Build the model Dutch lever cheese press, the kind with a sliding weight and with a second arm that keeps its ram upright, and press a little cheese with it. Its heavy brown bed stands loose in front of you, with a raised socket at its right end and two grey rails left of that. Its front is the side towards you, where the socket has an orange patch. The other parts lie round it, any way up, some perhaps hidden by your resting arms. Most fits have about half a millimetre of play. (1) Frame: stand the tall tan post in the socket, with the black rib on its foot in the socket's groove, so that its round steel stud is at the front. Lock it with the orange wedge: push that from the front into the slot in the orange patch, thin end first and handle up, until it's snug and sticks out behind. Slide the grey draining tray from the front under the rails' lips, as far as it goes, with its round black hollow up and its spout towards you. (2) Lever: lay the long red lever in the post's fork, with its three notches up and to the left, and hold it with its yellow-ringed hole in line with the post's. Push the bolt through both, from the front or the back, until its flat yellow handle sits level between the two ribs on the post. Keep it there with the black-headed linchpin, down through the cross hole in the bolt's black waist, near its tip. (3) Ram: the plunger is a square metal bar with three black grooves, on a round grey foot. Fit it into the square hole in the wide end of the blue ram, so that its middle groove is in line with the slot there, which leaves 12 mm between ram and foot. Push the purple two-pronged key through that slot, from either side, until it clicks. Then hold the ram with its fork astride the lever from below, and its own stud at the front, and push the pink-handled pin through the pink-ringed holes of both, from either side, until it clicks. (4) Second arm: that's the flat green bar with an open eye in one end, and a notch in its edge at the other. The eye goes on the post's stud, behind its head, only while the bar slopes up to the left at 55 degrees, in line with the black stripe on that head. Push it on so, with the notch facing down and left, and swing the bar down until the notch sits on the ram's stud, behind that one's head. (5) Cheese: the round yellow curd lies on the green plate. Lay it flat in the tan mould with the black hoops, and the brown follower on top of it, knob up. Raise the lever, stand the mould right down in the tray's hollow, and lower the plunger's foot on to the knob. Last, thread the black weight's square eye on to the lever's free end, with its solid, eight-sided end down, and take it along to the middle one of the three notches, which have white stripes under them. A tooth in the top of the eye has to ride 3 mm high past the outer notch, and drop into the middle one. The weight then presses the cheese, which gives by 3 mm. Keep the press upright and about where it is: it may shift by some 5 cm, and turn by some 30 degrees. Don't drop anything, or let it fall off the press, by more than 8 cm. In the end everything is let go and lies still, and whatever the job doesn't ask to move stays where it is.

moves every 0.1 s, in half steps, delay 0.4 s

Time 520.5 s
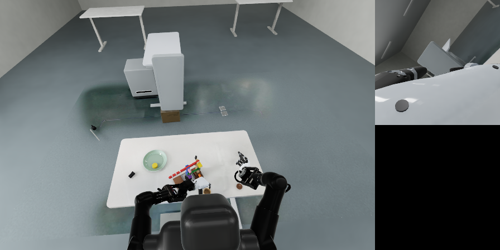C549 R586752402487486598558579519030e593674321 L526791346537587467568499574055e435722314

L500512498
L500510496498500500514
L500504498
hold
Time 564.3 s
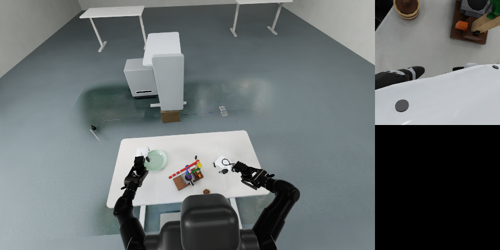C549 R551762382463593494440481578037e609684312 L420768408524594526475480595065e411718304

R518488507
hold
hold
hold
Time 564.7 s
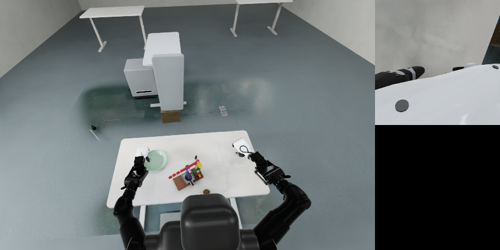C549 R580739405469590530461459583037e615682305 L420768408524594526475480595065e411718304

L520496501500504496500e502502502
L576484506503512488500e512504507
L654464507506526478500e523506514
L725438499506540470500e534506523
L773412474505550464500e544506527
L803384438507560460500e552508528
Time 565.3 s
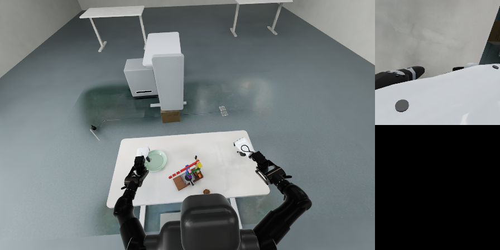C549 R582739405469590531462459583037e615682305 L423767408526593526477480595065e412718304

L686424452506538476500e533506516
L682414423504542476500e537504517
L733376365504560468500e551504520
L676402397506546476500e539502515
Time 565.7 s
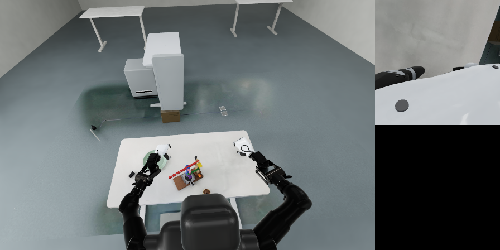C549 R582739405469590531462459583037e615682305 L470753405553583516501480598065e418719308

L648404377506546478500e539500515
L666378316506562474500e549500516
L619406360507546481500e539500511
L584420364507540484500e535500509
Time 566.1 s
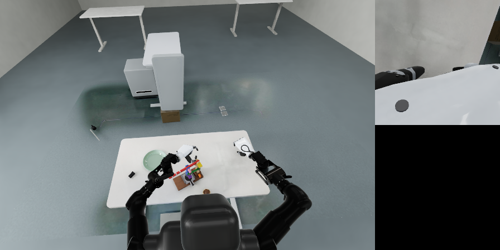C549 R582739405469590531462459583037e615682305 L511732385571571497530474592065e427720312

L583408324509550485500e543498509
L577402301511556483500e547496510
L543432351509542487500e536498507
L521462411507524492500e522498504
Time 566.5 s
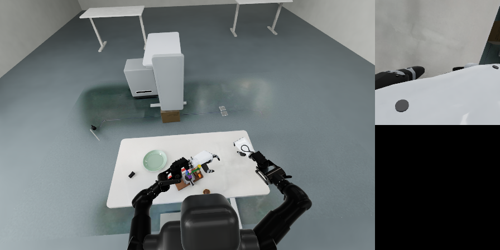C549 R582739405469590531462459583037e615682305 L537714356575561474554466577065e435720314

L507484464502510498500e510498501
L501496492
hold
hold
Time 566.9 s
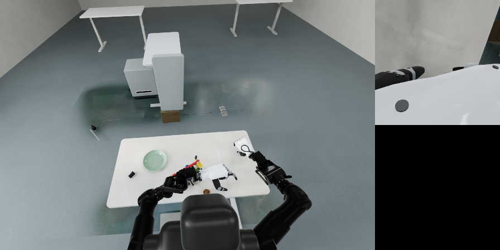C549 R582739405469590531462459583037e615682305 L548698324569556454572456554065e442720316

hold
L501518520496492500500e496508496
L499574568486476505500e485526483
L485658619471454514500e470550466
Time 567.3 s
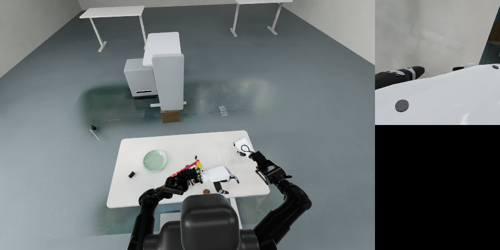C549 R582739405469590531462459583037e615682305 L549697321568556453573455552065e443720316

L457736641462440521500e458566447
L421792622464436529500e451570432
L439686562479460518500e469544454
L424688528480466521500e470540450
L401736509484462529500e469544437
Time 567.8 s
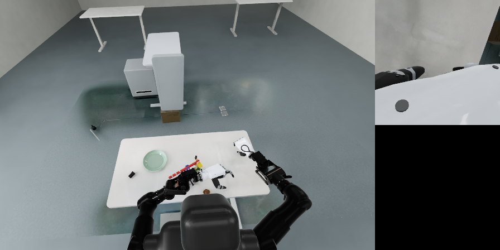C549 R582739405469590531462459583037e615682305 L548719337574555462561467572065e440726312

L383746485481464535500e467542433
L422646476488478521500e479524456
L465558487493492508500e491510481
L490512499
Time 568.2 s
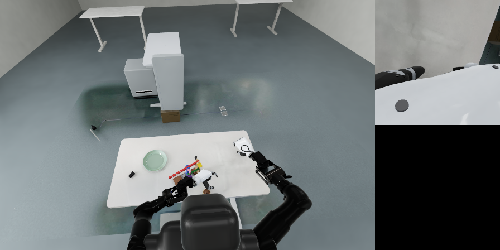C549 R582739405469590531462459583037e615682305 L535764350574563477539488591065e433736301

L496502502
hold
hold
hold
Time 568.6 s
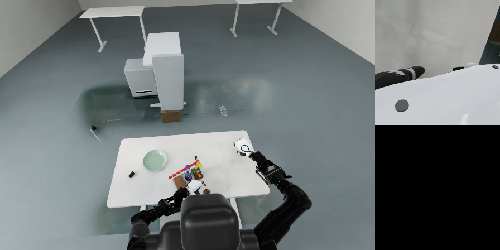C549 R582739405469590531462459583037e615682305 L522790348568571481527499596065e429741293

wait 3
L500500500500500500515
L500500500502500500515
L508510497502498500508
L516516495
L521518492
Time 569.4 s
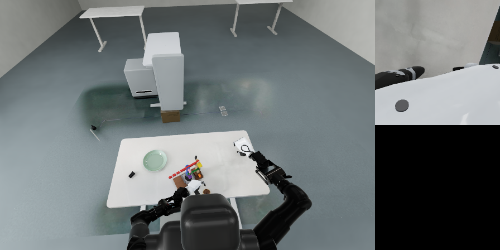C549 R582739405469590531462459583037e615682305 L522790348568571481528499596068e429741293

L521514494
L514510495e509496511
L514508495e507494513
L512504503
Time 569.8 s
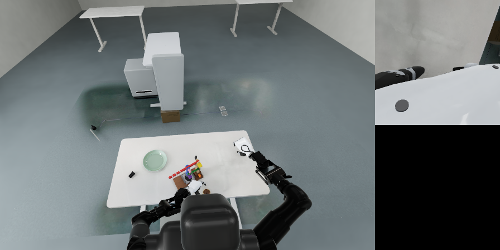C549 R582739405469590531462459583037e615682305 L523793348568571482526499596077e430741293

L510502501
L508498499500500500492
L504498500500500500492
L504498500
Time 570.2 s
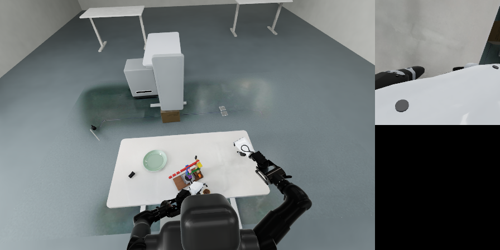C549 R582739405469590531462459583037e615682305 L525795346568571482527499596077e432741294

L504498498
L504498498
hold
L502498500500500500491
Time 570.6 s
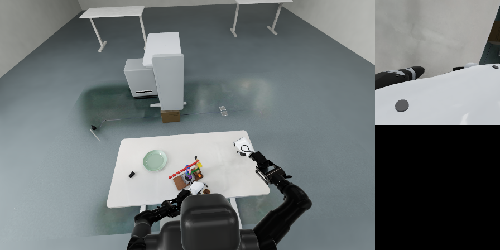C549 R582739405469590531462459583037e615682305 L526796347568571482526499597075e433741294

L502500500500500500491
L502500498500500500491
L502502498500500500495
L500502500500500500460e497494510
L500500500500500500460e497494510
L496500506502500500460
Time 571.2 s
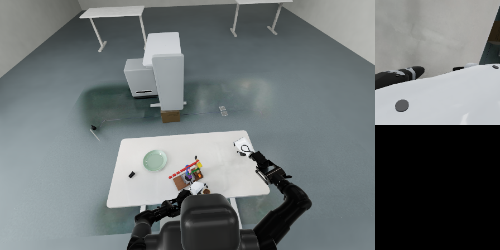C549 R582739405469590531462459583037e615682305 L526796346568571482526499596063e434741294

L496500504500500500460
L498502502500498500460
L498488502
L500476500
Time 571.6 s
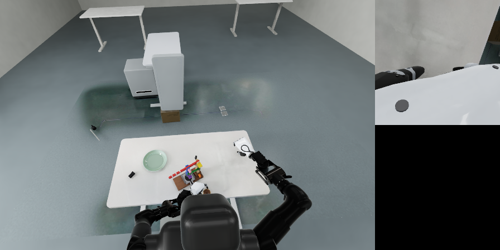C549 R582739405469590531462459583037e615682305 L527796346568571482527499596055e434741295

L500470500
L500468502
L500470500
L502482502
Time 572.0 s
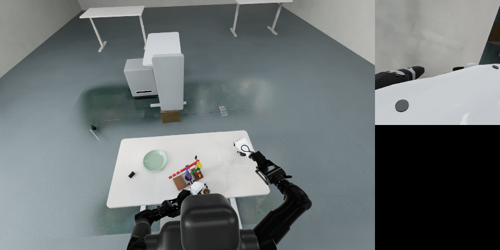C549 R582739405469590531462459583038e615682305 L526794346568571483526499597055e433741295

L500492502e497492510
Le497492510
L500496502
hold
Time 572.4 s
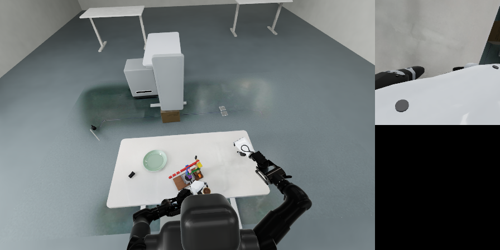C549 R582739405469590531462459583038e615682305 L526789346568571483526499597055e431739296

hold
hold
L504494504500502500490e501494508
L511478509502508500490e503484520
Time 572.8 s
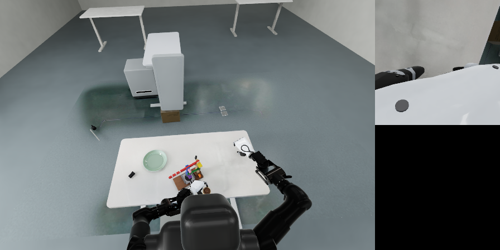C549 R582739405469590531462459583038e615682305 L526788346568571483526499597055e431738298

L523456518506514500490e507472537
L532434524512518501490e510458551
L542414527514524503490e515442561
L546400524516528503490e519428566
L551390520518530505490e521416566
L549386510519532507490e526406560
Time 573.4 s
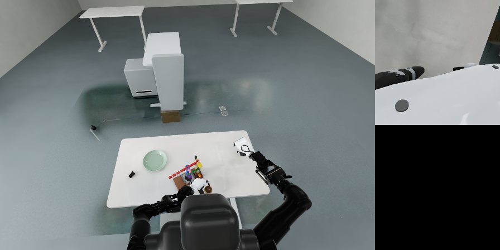C549 R582739405469590531462459583038e615682305 L529783348567571479532497595055e432734302

L548386500519532507490e526400552
L541392489517530509490e527400542
L535400485517528511490e526404530
L530414480515524511490e525412520
